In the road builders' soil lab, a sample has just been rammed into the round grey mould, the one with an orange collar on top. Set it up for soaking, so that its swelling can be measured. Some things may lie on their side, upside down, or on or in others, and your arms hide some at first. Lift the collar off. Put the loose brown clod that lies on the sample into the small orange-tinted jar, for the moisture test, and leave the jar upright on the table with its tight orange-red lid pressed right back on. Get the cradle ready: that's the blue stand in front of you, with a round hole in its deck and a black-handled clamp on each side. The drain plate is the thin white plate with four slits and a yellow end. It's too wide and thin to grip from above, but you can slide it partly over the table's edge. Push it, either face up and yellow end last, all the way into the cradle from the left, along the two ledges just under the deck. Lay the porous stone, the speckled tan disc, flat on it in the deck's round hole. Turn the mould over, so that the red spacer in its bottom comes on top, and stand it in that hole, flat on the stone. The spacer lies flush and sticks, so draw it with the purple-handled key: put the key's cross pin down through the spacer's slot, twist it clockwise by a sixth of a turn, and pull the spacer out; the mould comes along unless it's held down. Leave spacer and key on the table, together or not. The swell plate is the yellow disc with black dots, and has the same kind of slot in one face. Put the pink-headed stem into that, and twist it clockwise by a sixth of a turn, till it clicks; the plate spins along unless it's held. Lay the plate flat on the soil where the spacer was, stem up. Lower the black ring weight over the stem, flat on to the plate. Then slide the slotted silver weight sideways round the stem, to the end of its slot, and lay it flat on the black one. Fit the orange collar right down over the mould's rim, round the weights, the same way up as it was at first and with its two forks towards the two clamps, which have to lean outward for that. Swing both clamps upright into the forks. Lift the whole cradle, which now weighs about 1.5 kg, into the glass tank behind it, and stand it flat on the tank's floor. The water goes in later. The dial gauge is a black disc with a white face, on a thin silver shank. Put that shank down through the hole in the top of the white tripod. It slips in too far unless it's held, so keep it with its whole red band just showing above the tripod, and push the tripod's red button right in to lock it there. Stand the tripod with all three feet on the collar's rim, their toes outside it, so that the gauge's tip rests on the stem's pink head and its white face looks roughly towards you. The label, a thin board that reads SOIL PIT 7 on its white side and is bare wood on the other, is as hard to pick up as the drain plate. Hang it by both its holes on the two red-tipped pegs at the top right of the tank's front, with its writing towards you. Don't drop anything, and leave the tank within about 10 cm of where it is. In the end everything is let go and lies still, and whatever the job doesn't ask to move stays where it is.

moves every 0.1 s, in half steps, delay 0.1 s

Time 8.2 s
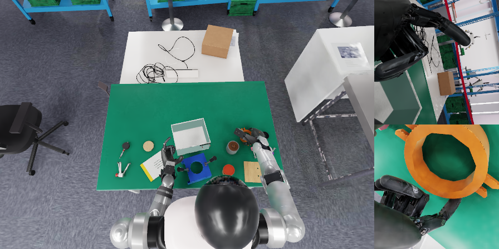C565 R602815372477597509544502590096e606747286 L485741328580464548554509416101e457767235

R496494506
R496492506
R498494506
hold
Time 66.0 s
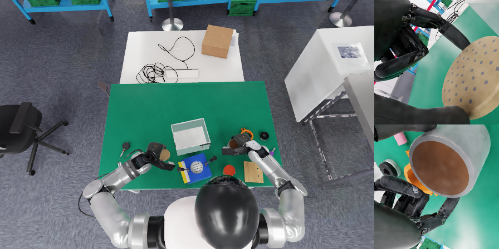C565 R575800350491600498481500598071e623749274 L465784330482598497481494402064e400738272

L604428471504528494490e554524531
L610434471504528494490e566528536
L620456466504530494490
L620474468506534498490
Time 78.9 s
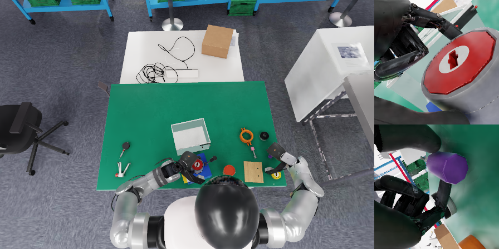C565 R640819342532588534428500570023e637740271 L512790315501600500455500411069e428755272

R500502500500500498484 L500504498
R500502498500500500484
R502502498500500500484
hold
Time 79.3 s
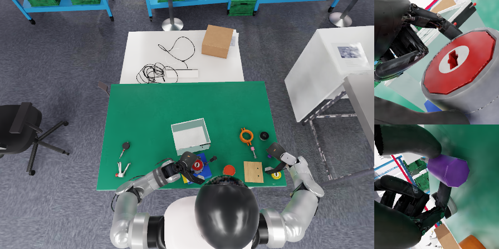C565 R640818342533588534428500570020e637740271 L512791315500600500455500411069e428755272

hold
hold
R498476498 L502500504500500500532
R496452498 L502500506500500500532
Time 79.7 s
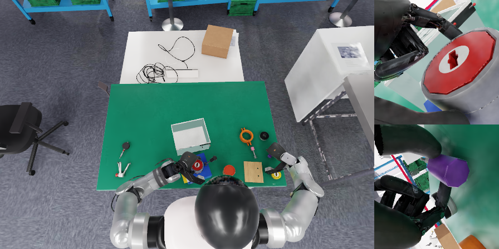C565 R640818342533588534428500570020e638739270 L512791315500600500455500411070e429755272

R471430492494496506490 L502500506500500500524
R441424482487494511490 L502500502500500500505
R416422477483490513490 L500474502
R408422476481490515490 L498448502
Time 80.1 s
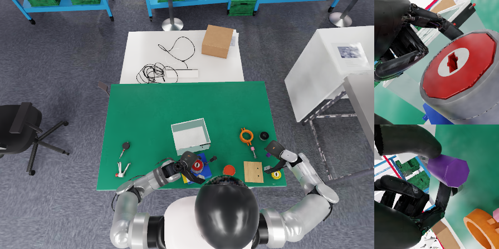C565 R631805339527592527427501568020e646732265 L513791315500600500455500411092e428755272

R402422476481490515490e520458505 L473424510510496495500
R402422478481490515490e515462515 L445416514517494491500
R402428478481488515490 L417420517521494491496
R399428480481488517490 L405422516523494488500
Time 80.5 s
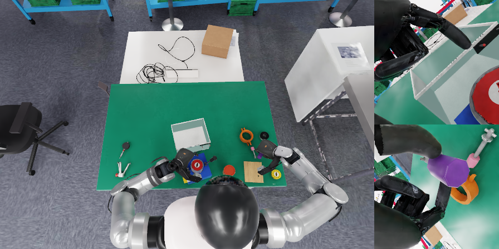C565 R611791333515598513422504563020e650725265 L506775317505600508457509410092e421753271

R392434479479490517490 L401422514525496490500e407470460
R388434479481490517490 L400422510528500492500e409462456
R386438477481488519490 L400422504530510496492
R386442477479488519490 L396426499532516502492
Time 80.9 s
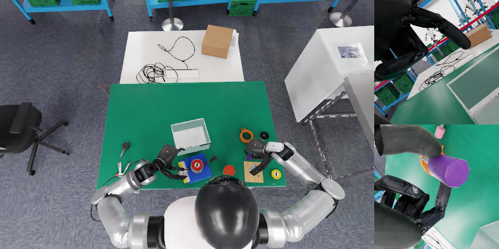C565 R589778327503600496418504557020e647725271 L487758319513595527458530414090e403745264

R384446475479490519490e463506552 L409438486533530512489
R382448475479490519490e457506555 L426450473531544518492
R384454475479488519490 L466470466525550520490
R380458474477488519490 L496488462521552523493
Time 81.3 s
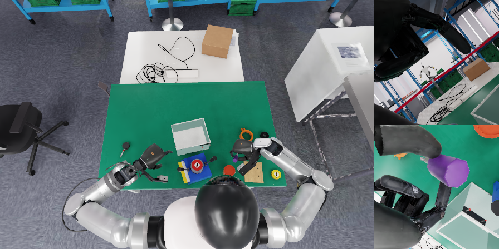C565 R566769321490597479414502551020e639728280 L471747315516588544435543437074e387730258

R378464474475488520490 L543502453515554519489
R378466474477488521490 L573506453513554517492
R378472472477490521490 L607502457510542507491
R376478470475490520490 L620498468508526499494
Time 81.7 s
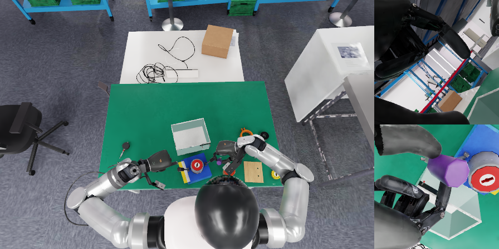C565 R541762315479589461410498543020e624734289 L481747305521586546412537471059e390730265

R384486469475488520490 L619492476504512494494e577526577
R392488471477490518490 L611486485503502490500e577516569
R418494479483494513490 L580486493503498492500
R441496484489494511490 L556488494504496494500
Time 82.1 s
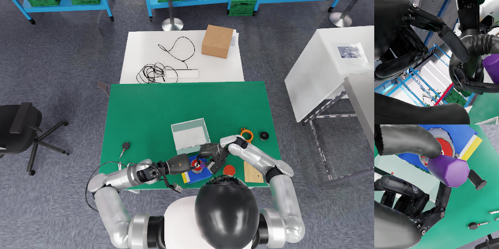C565 R519759309472579445408494538020e607739293 L504746301528583547412542478050e405736279

R472498494494498506490 L526494500
R490498499 L510498497
hold
hold
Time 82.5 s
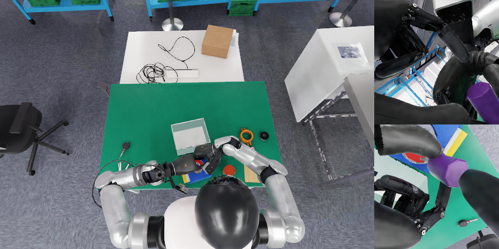C565 R514759308470575441407492536020e602741294 L509745301529582549413544477050e410738282

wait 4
L505510508
L509522513500498498500
L511528515
L511530515500500498500
L511528515500500496500e500494506
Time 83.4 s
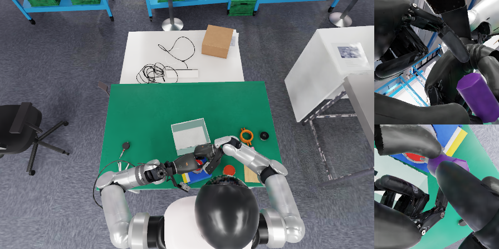C565 R513759308470575442407491537020e602741294 L510749304529582550414545477050e411739281

L509526513e499492508
L501514508500500500460
L500504502500500500460
L500502500500500500479
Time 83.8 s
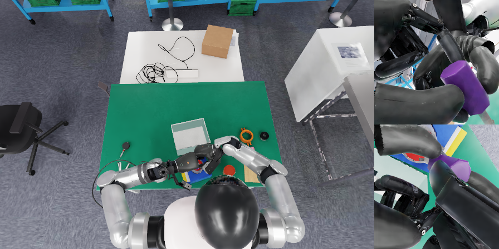C565 R513759308470575442407491537020e602741294 L512753306531581550415547477022e411739282

L500502500500500500482
L500500500500500500482
L500500500500500500482
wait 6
R498500500500500498532
R496500500500500498532
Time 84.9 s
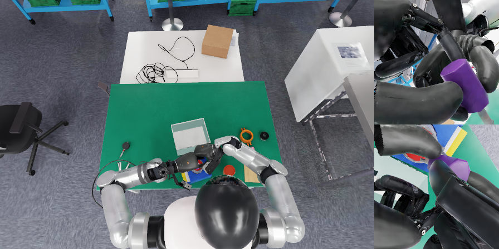C565 R513759308470575442407492537020e602741294 L512753306531581550415547477021e411739282

R496500502500500500524
R496496502500500502506
R503478516
R510460529
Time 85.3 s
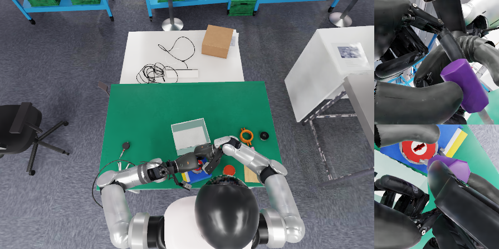C565 R514759308471575441407493536043e602740294 L512753306531581550415547477021e411739282

R536446534512498503506
R560442528522496505506
R587454510541498509512
R604470489553502515511
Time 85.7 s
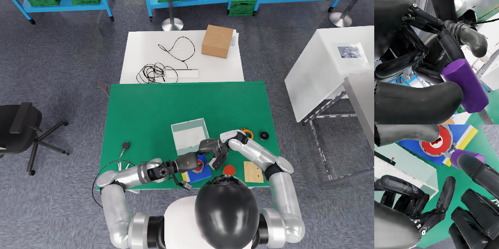C565 R522749313470581449407486533048e610736295 L512753306531581550415547477021e411739282

R592510472553514517515 L500510506492482497490
R572542465551524517511 L503518514484466493490e509522485
R537580460541530513513e580530397 L507528512475454490490e520540473
R510604463535534512510e544538401 L507534516473444490490
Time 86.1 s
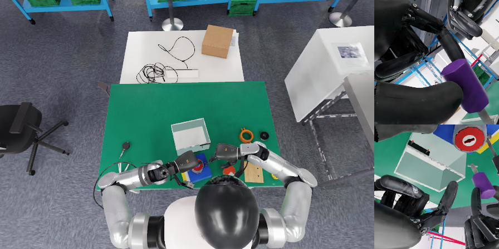C565 R538753309457589489414462533063e630737281 L512755309525584549422547459021e413742279

R482616465527530508510 L509536513471442488490
R466614470518528505508 L509534513473442486490
R457602481512524505507 L509534513473446488490
R457592485510520505505 L509534511473448488490
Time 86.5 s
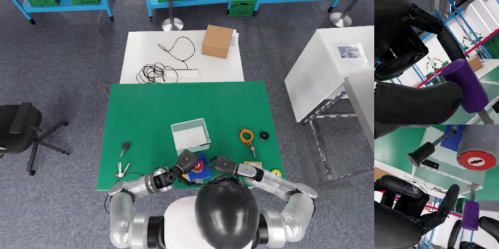C565 R535775304454587518424451542073e632747266 L513762314512590541452541423021e422754270

R465566490506514504500 L508524507479462489490
R473546492502510502500 L508518501486474493490e557534448
R486518501502506502500 L504508502494488496490e536520466
R494504498 L506506494496498496490
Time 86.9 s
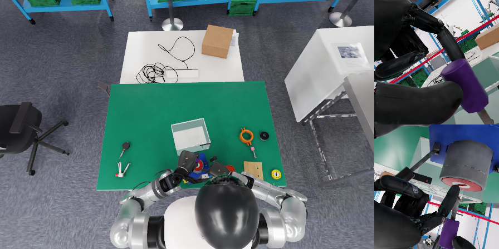C565 R529788303455585527429448546075e625754261 L513766316508594533476534409021e433762261

R498496502
R498498502
hold
hold
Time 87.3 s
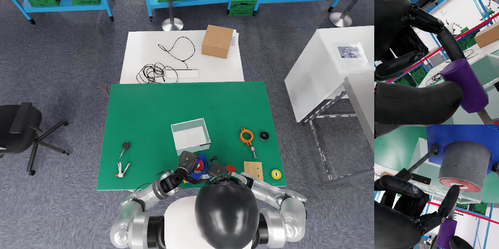C565 R528788303455585527429447547075e625754261 L514766316509594532476533409021e435763259

hold
R498504502 L500506500498502500490
R498508502 L500510500
R500508502 L500512500496504500490
R500508500 L500512500
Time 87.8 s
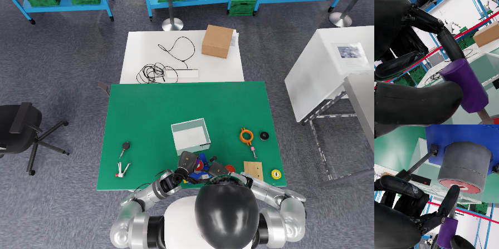C565 R528789303454585527430447547075e624754261 L514768316509595531475532409021e434763259

R500506500 L500508502e502502494
R498506498 L500508500
R498504498 L502508498
R500504498 L500508500
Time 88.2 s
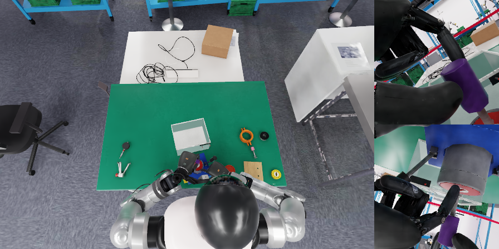C565 R528790304454585527430447547075e624755261 L514769316509595530474531409021e434763258

R500504498 L500510498
R500506498 L500512498498502500490
R500506498 L500512498
R500504498 L500510498
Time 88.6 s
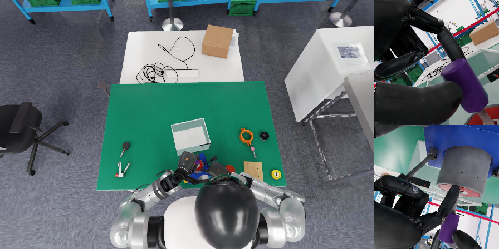C565 R528791304454585527430447547075e624755260 L514771316510595529474531409021e434763258

R498504498 L500510498
R498504498 L502512498
R500506498 L500510498
R502506498 L500506498
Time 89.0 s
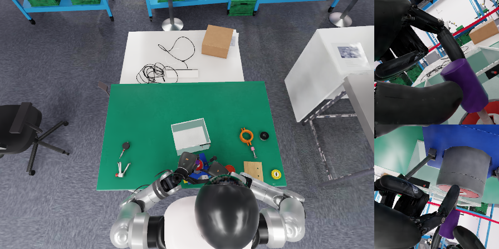C565 R528791304454584527430447547075e623755260 L514773316510595529474531408021e433763258

R502504498
R502504498
R502504498
R502504498
R502504498
R500504498
R500504498
R500504498
R500504498
R500504498
R500504498
R500504498
R500504498 L500498500500518500490
R502504498 L500498500500538500490
R500504498 L498498502500548500490
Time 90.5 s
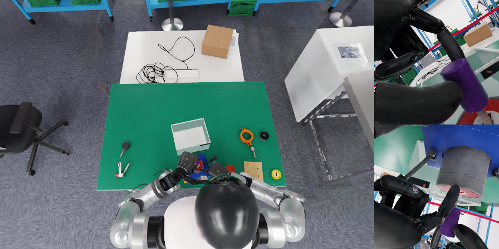C565 R528791304454584527430446547075e623755260 L514774316512595528466531411021e430761260

R500504498 L498498502500552500490
R500504498 L498498502502554502490
R500504498 L498498504502554502490
R502504498 L498498504500554500490
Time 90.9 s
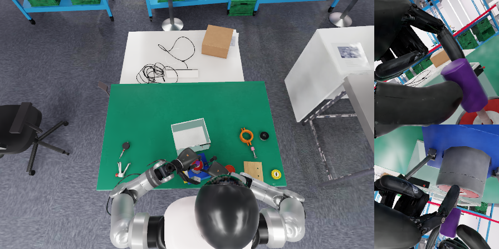C565 R528791304454584527430446547075e623755260 L514774316522595522435531431021e422754271

R502504498 L498498504500552500490
R500504498 L498498504500552502490
R500504498 L500498506500552502490e516448563
L502498506500540500490e516450555
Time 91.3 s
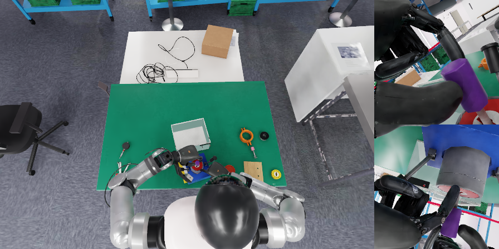C565 R528791304454584527430446547075e623755260 L513773316529595511413531461021e422746281

L502498504502530502490
L502498504502514502490
L502498504
hold
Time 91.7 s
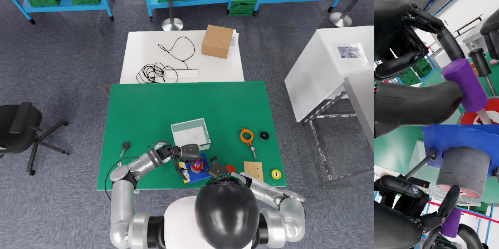C565 R528791304454584527430446547075e623755260 L513773316530595506408530477021e425740288

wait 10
L500494500500498500490
L500490500500496500490
L500486500500494498490
L500482500500492498490e482484507
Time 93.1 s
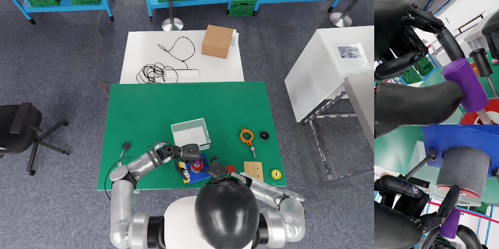C565 R528791304454584527430446547075e623755260 L513773316529595507408530475021e424740288

L500476500500490498490e478480507
L498470498502490500490
L498472498502490500490
L498474498500490500490
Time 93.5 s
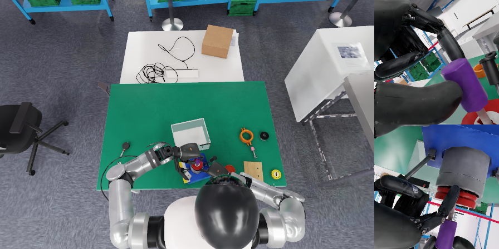C565 R528791304454584527430446547075e623755260 L514768316529595509410531467021e421737289

L498486498
L498496496
hold
hold
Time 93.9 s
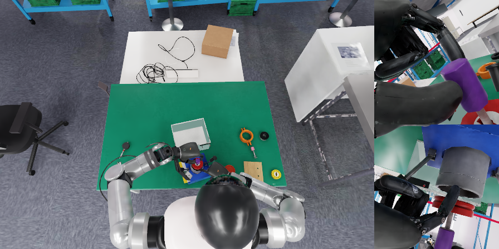C565 R528791304454584527430446547075e623755260 L514765316529595511412531464021e420737289

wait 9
R502478500
R504452500498502500500
R535424520494522506496
R567416538489542511500
